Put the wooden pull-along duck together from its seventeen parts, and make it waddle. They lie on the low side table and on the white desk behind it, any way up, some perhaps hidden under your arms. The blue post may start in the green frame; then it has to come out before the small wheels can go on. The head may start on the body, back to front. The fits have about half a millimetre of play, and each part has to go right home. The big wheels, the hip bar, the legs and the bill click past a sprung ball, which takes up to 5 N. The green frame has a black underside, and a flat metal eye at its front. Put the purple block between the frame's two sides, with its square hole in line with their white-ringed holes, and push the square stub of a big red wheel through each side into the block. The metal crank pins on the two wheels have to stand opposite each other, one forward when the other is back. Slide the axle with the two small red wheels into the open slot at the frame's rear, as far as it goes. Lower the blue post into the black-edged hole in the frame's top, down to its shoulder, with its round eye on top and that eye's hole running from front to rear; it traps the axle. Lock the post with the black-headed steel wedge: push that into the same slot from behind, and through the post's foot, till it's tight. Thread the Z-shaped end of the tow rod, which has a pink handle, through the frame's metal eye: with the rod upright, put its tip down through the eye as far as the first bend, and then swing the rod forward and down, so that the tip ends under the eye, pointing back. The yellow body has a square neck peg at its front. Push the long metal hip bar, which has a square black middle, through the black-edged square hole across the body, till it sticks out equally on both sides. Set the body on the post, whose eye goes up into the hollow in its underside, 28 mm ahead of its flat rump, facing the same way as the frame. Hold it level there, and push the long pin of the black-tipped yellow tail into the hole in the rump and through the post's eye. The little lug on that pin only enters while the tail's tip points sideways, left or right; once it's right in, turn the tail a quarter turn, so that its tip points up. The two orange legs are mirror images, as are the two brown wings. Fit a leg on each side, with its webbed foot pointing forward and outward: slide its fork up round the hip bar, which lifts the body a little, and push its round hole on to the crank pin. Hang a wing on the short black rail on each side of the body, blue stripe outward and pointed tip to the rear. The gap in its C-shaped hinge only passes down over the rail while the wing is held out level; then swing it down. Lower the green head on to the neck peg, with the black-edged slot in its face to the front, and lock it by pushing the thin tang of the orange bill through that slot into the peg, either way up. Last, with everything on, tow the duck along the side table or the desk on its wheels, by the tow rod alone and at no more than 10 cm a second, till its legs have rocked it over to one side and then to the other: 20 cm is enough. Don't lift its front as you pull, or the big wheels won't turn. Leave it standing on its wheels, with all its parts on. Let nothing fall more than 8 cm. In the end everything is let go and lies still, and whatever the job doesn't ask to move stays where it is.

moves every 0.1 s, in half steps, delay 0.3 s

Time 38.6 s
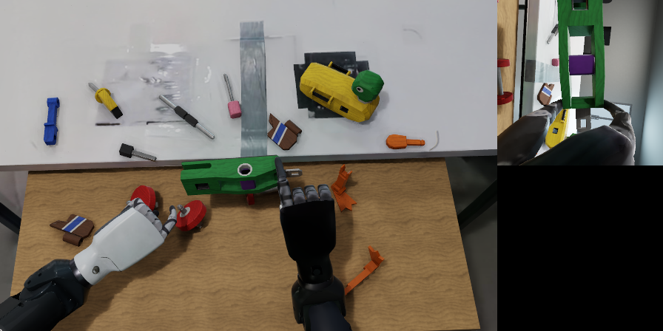C565 R515696335473516595491401514051e547708231 L465723328544566561581442504030e393691247

R546458498
R534476499
R524480500
R522482500
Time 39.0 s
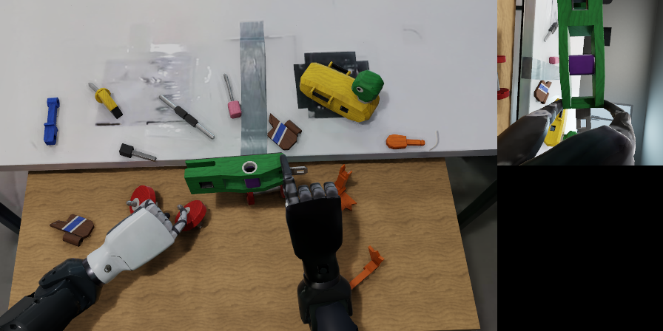C565 R518692334473516595491401514051e548708230 L468727329546566559580440505030e398694248

R524478498
R524482500
R518486501
R514488499
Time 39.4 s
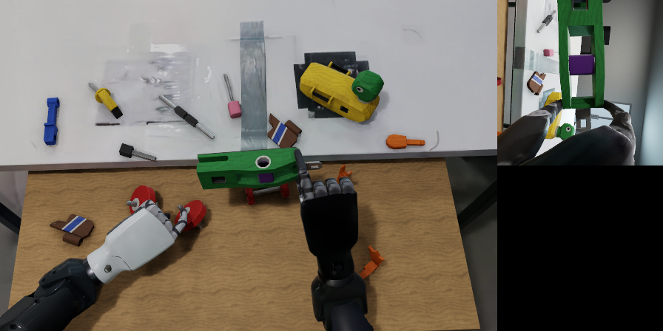C565 R522688334473516595491401514051e552708230 L468727329546566559580440505030e398694248

R514488499
R516488501
R516490501
R510494499
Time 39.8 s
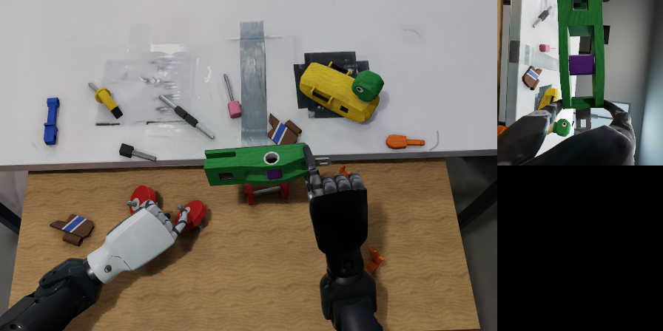C565 R525685334473516595491401513051e554708230 L468727329547566559580440505030e398694248

R506498500
hold
hold
hold
